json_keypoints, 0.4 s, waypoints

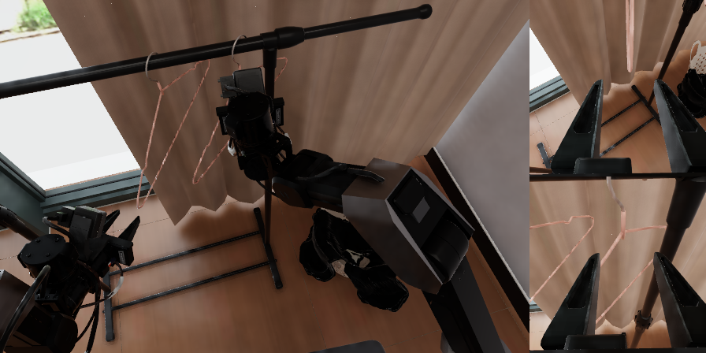R 538 -55 505, 98 -2 -18, -2 -100 2, 40. L 399 215 355, 82 -43 -38, -47 -88 -2, 39. Camera 75 3 1001, 49 -10 -87, -20 -98 0
{"right": {"points": [420.0, -52.5, 527.3, 538.4, -24.9, 504.5, 537.4, -84.9, 505.7]}, "left": {"points": [300.3, 265.9, 400.7, 384.6, 188.5, 354.1, 412.4, 240.6, 355.1]}}

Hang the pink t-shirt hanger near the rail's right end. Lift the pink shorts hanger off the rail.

{"right": {"points": [485.5, -50.6, 515.6, 603.6, -26.8, 491.8, 602.7, -79.4, 492.7]}, "left": {"points": [358.5, 232.6, 372.8, 441.9, 153.5, 327.2, 470.6, 205.2, 328.5]}}
